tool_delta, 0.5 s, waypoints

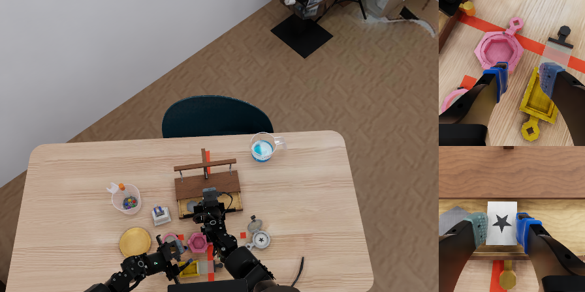R -52 1263 403, -11 72 69, 99 2 13, 30. L -113 1227 225, 70 62 35, 45 0 -89, 33. Camera 1299, -1 90 44, 100 1 0

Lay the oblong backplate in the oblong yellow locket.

R503504495499502498494 L500500500500500500501
